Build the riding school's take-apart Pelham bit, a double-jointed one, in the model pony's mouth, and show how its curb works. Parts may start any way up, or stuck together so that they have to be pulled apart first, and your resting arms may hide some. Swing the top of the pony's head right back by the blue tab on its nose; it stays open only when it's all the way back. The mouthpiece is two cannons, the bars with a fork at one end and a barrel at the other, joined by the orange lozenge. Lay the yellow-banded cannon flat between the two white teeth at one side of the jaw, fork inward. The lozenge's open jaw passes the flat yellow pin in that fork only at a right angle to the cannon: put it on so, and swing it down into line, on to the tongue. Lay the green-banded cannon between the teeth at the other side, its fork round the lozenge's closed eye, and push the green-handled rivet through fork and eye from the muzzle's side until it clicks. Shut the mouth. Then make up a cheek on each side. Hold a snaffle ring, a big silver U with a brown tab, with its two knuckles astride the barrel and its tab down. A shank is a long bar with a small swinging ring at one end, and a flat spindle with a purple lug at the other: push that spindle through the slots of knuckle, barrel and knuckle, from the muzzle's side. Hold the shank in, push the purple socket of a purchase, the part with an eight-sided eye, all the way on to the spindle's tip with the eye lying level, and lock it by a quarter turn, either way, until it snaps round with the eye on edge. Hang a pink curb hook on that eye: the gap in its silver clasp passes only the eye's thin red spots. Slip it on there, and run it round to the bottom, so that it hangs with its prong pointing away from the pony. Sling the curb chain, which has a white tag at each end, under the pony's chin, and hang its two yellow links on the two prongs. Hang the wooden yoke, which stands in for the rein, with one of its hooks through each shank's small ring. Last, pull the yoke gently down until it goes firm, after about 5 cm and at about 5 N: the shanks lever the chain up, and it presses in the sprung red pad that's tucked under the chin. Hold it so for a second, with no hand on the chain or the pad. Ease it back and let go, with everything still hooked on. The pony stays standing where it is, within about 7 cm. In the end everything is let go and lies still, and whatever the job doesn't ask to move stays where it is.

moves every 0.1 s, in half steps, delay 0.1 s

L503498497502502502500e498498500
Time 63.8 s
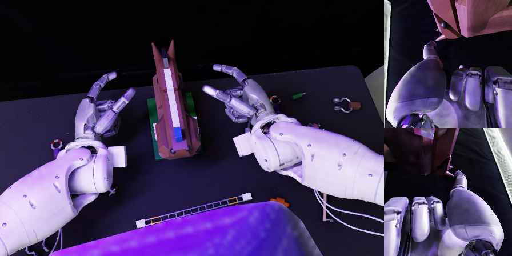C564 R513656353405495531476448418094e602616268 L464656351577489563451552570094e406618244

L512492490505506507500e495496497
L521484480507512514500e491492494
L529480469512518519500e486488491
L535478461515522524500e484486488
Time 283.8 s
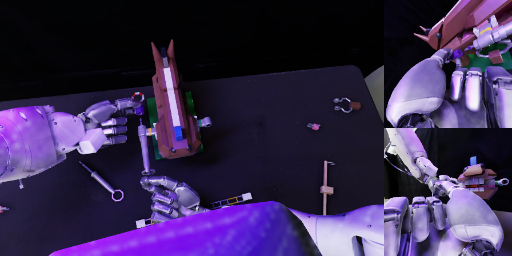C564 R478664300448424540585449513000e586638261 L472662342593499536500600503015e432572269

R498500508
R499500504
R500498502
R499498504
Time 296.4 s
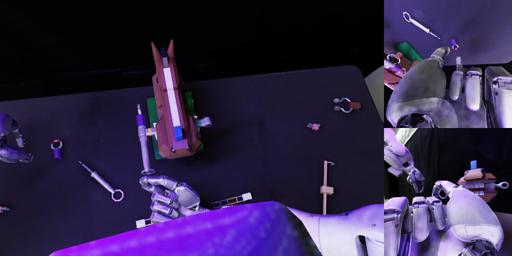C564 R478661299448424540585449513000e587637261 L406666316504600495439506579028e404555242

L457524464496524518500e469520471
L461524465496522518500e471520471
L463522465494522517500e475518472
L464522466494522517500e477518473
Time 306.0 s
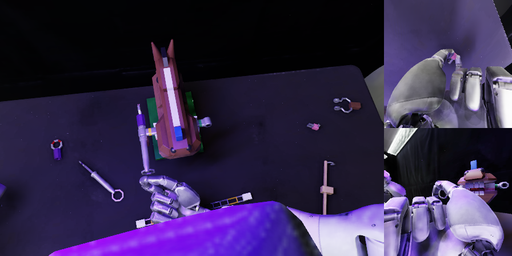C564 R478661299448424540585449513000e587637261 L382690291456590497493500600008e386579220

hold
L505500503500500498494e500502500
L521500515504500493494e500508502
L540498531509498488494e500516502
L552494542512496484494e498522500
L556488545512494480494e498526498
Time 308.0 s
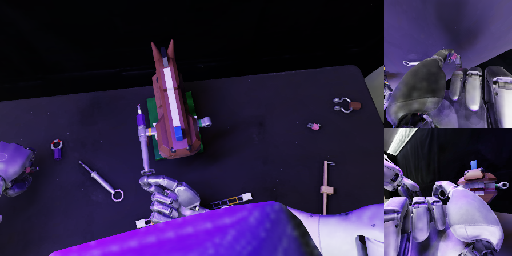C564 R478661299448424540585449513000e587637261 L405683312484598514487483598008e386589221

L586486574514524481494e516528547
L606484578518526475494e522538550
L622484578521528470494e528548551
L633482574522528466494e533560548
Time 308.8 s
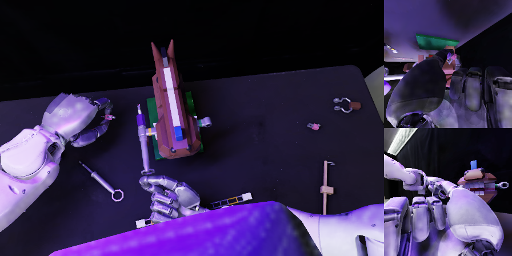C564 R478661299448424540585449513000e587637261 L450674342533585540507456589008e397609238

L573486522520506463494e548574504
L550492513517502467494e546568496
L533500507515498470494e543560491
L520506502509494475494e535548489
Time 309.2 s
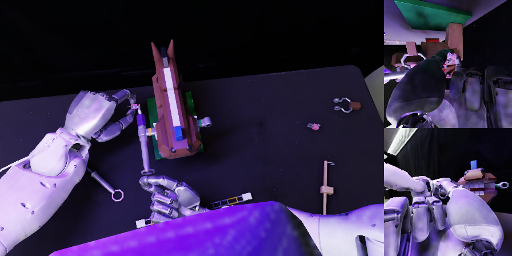C564 R478661299448424540585449513000e587637261 L467670348558563551494440580008e408626239

L508508500508494483494e525534489
L504506499504498491494e516520493
Le505506497
hold
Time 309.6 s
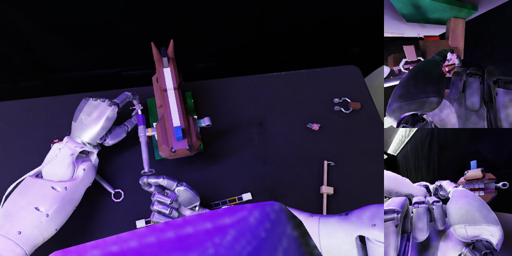C564 R478661299448424540585449513000e587637261 L469671348563554556486438577008e414633238

hold
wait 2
L500496498500498500494
L501494496502498498494
L499498494502498498494
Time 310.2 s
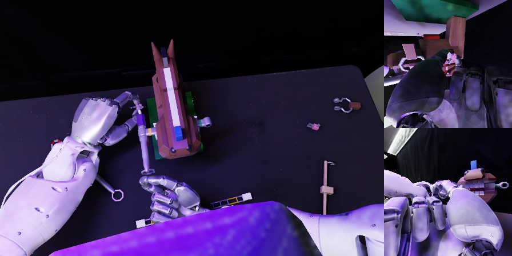C564 R478661299448424540585449513000e587637261 L469671347563553556485438577008e413633237

L499498494500498498494
L499496496500498498494
L500496498
L500496498
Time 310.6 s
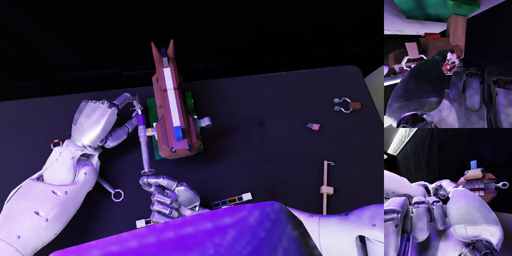C564 R478661299448424540585449513000e587637261 L469670346563552557483437576008e413633236

L501496496e503510488
L501498494e503512486
L503498495
hold
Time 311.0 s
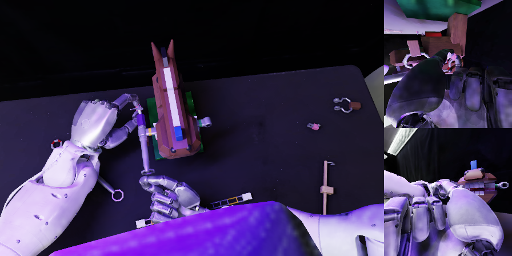C564 R478661299448424540585449513000e587637261 L470669346563552558482437576008e413634234

L498498498
L499496496
L501498496
L501498496
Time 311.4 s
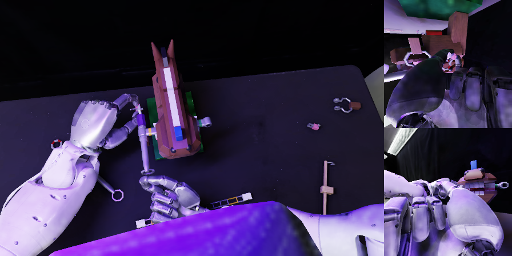C564 R478661299448424540585449513000e587637261 L470668345563552558482437576008e412634234

L501498496
hold
Le504508493
Le504508493
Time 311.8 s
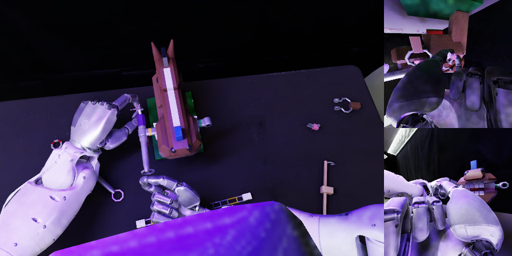C564 R478661299448424540585449513000e587637261 L470668345563552558482437576008e411634233

hold
hold
hold
hold
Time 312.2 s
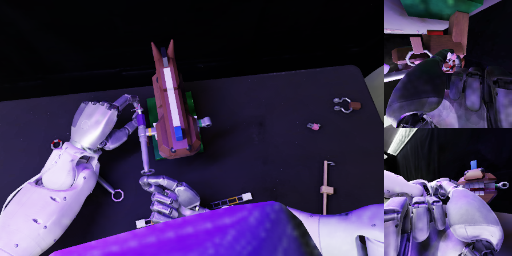C564 R478661299448424540585449513000e587637261 L470668344563552557483437576008e412634233

hold
hold
L502500500500498498494
L502500500503498497494
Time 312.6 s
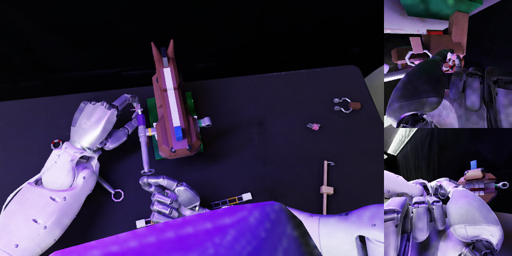C564 R478661299448424540585449513000e587637261 L470668344563552558482437576008e412635232

L502502498493500494494
L503502497484502490494
L500502498484502490494
L501504496483502492494
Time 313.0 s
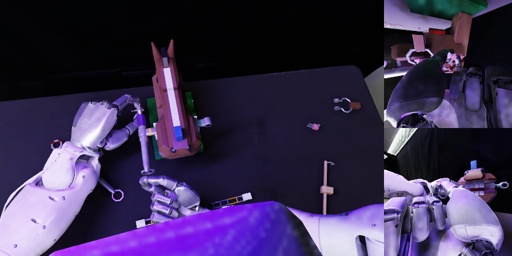C564 R478661299448424540585449513000e587637261 L471669344566553553480444580008e412635232

L501502496481502492494
L498502498482502490494
L499502496482500490494
L501502494481500492494
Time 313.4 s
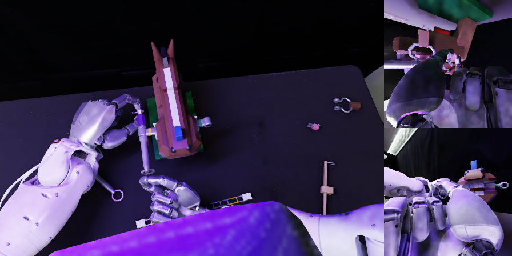C564 R478661299448424540585449513000e587637261 L471669343571555544479458588008e411634232

L501502496483500492494
L500500498483500492494
L501500496479500491494
L501500496481500492494
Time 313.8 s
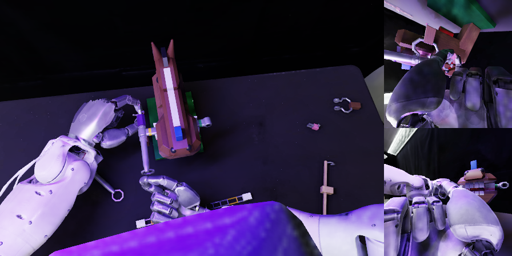C564 R478661299448424540585449513000e587637261 L471670342574557536478470593008e410633232

L501500496483500492494
L499500496481500492494
L499502496483498492494
L500500500493498496494
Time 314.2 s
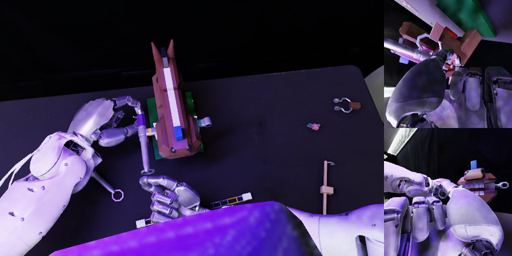C564 R478661299448424540585449513000e587637261 L472670340578557527477486596008e409632232

hold
hold
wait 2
L500500502500500498516
L500500500500500500516
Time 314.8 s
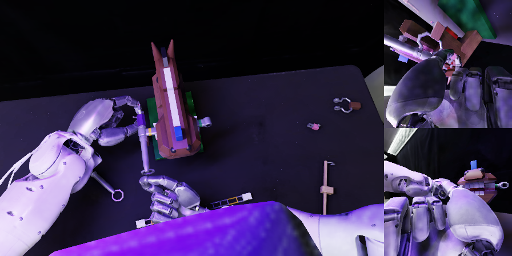C564 R478661299448424540585449513000e587637261 L472670340578557525476490597009e408632232

L500500500500500500511
hold
hold
hold
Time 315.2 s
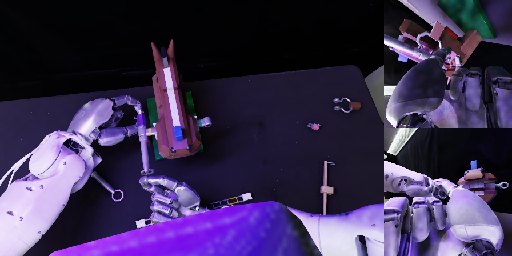C564 R478661299448424540585449513000e587637261 L471670340578557525476490597019e408631231

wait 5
L473480490
L445462482
L459478489
L491496496
hold
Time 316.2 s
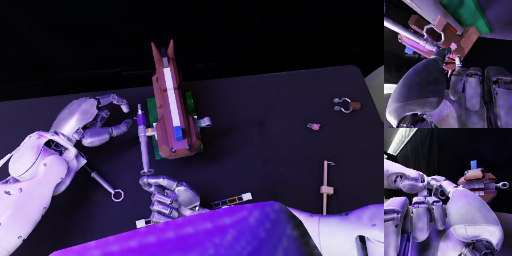C564 R478661299448424540585449513000e587637262 L465665338579556525476489597019e404628228

hold
R511502496506496493500
R522504494509492486500
R528506496512492484500
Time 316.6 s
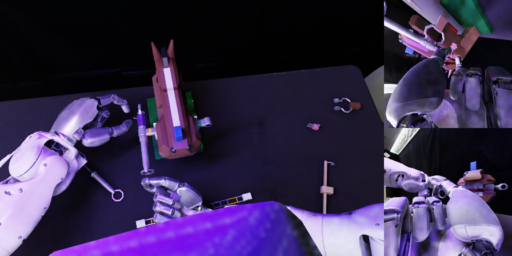C564 R479662298445425537583445514000e589636262 L465665338579556525476489597019e404628228

R519504498509494488500
R518504500509494488500
R525504497511492486500
R527504498512492484500
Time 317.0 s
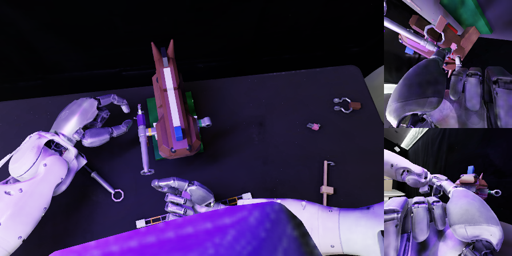C564 R483663298436428529577437513000e594632263 L465665338579557525476490597019e404628228

R519504498509494488500
R520504502506494489500
R525504506509492486500
R527504508512492484500
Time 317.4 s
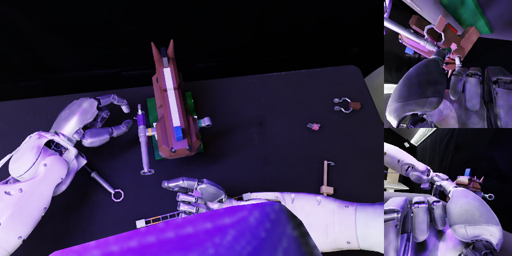C564 R489664297427434519568428513000e600627263 L465665338579557525476490597019e404628228

R523504505509492488500
R523506507508492490500
R525506509509492488500
R527504510509492488500
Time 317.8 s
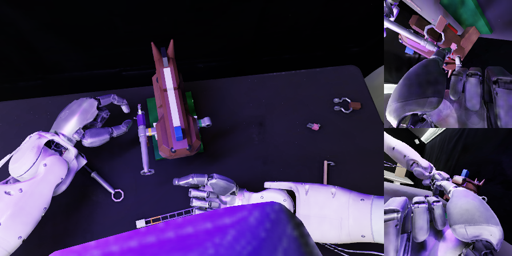C564 R494665299420441510560421511000e604622264 L465665338579557525476490597019e404628228

R526504512509492488500
R517504508506494491500
R517504508506494493500
R522504511506492489500
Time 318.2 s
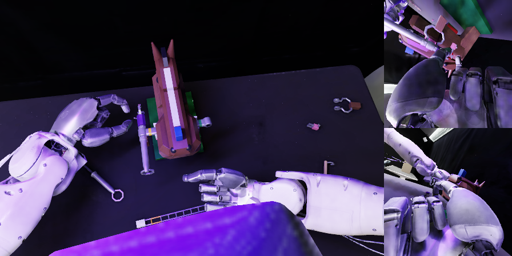C564 R499666301416446503554416510000e606618264 L465665338579557525476490597019e404628228

R524504513507492487500
R524504513508492490500
R520504511508494492500
R521504509506494491500
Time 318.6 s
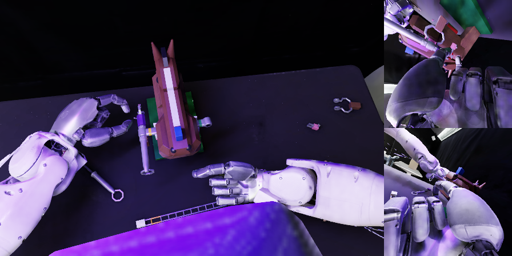C564 R504667303411454494545411508000e608615264 L465665338579557525476490597019e404628228

R522504511506492489500
R524502513508492490500
R524504513508492490500
R520504511506492491500
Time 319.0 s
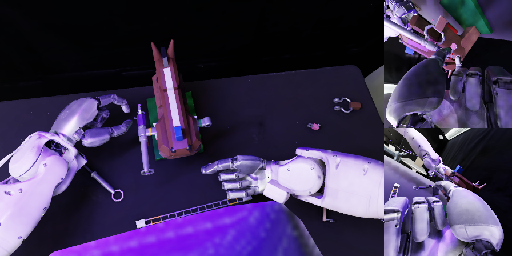C564 R509668306409462486538408506000e610612264 L465665338579557525476490597019e404628228

R521502509506492491500
R522504511506492489500
R524504513508492490500
R524504511508492490500
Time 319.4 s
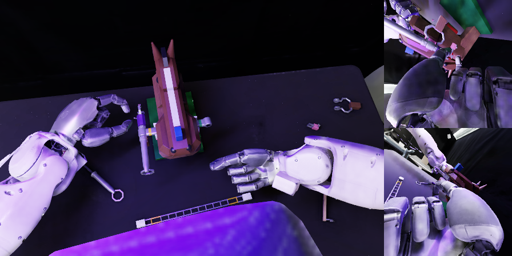C564 R513669308407469480531405504000e610610265 L465665338579557525476490597019e404628228

R521502509506492491500
R520502511506492491500
R522504513506492489500
R524504511508492490500
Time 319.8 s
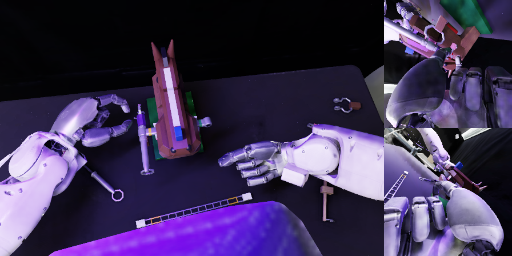C564 R519670310407478472523403500000e611607265 L465665338579557525476490597019e404628228

R524504511508492490500
R518504510506492491500
R518502510506492491500e495480513
R522504511506492489500e495476513
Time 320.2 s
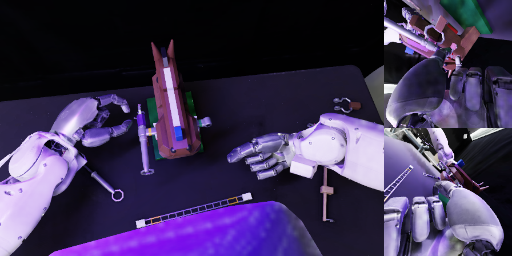C564 R523671313407486466516401496000e611605266 L465665338579557525476490597019e404628228

R522502513508492490500
R522504511508490490500
R518502510506492491500
R518502510506494491500
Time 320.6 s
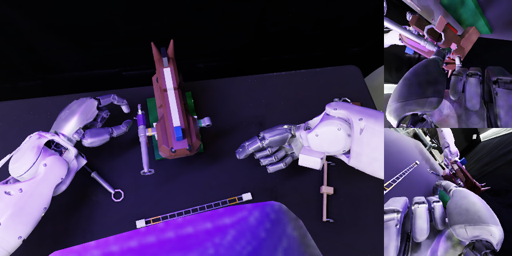C564 R528672315409496460508401491000e610602268 L465665338579557525476490597019e404628228

R522504511508492490500e491478512
R522504511508490490500e488474516
R520502512508490490500
R516502510506492491500
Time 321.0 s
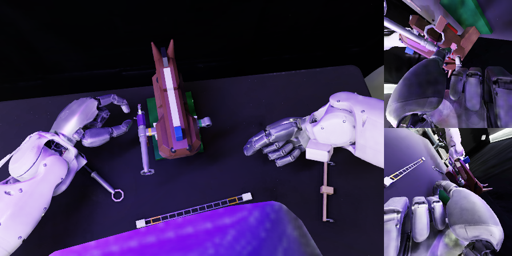C564 R534673318412507454500401485000e608598270 L465665338579557525476490597019e404628228

R519502508506494491500
R522504511506492489500
R524504511507490487500e487480514
R522504511508490490500e486476515
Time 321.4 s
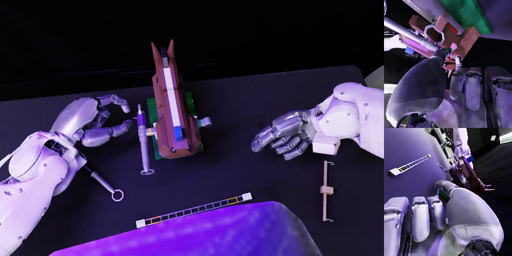C564 R539674320415516449493402480000e607596271 L465665338579557525476490597019e404628228

R518502510506494491500
R516504510506494491500
R522504513508490490500
R522504511508490490500
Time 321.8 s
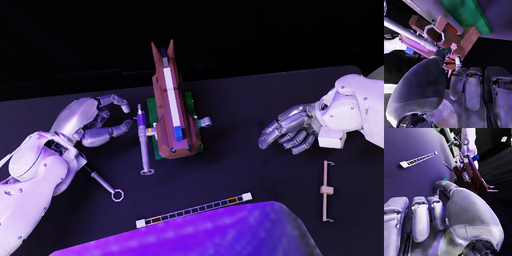C564 R543675323420525445487404474000e605593273 L465665338579557525476490597019e404628228

R522504511506492489500
R518502510506494491500e487484512
R516502510506492491500e485482511
R520502512506490489500
